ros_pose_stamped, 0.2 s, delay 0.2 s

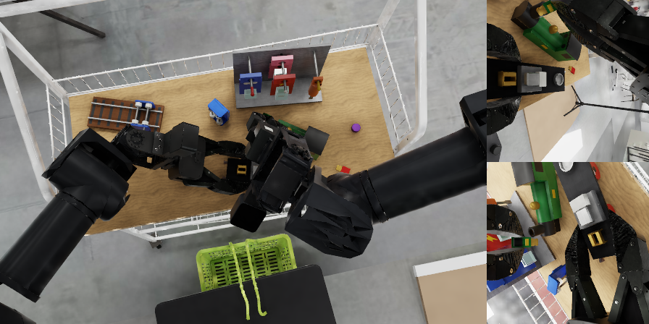R 466 -134 151, 61 -9 -79, 52 80 31, 15. L 389 -89 80, -28 -82 -50, -95 32 1, 48. Camera 205 -27 979, 23 -6 -97, -24 -97 0
right_pose: {position: {x: 0.4662, y: -0.1338, z: 0.1513}, orientation: {x: 0.310, y: 0.894, z: 0.062, w: 0.317}}
right_gripper: {position: 0.0153}
left_pose: {position: {x: 0.3888, y: -0.0889, z: 0.0804}, orientation: {x: 0.506, y: -0.702, z: 0.290, w: 0.409}}
left_gripper: {position: 0.0479}

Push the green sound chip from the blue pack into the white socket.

right_pose: {position: {x: 0.4480, y: -0.1386, z: 0.1496}, orientation: {x: 0.419, y: 0.874, z: 0.102, w: 0.225}}
right_gripper: {position: 0.0000}
left_pose: {position: {x: 0.3885, y: -0.0890, z: 0.0806}, orientation: {x: 0.506, y: -0.702, z: 0.289, w: 0.409}}
left_gripper: {position: 0.0051}
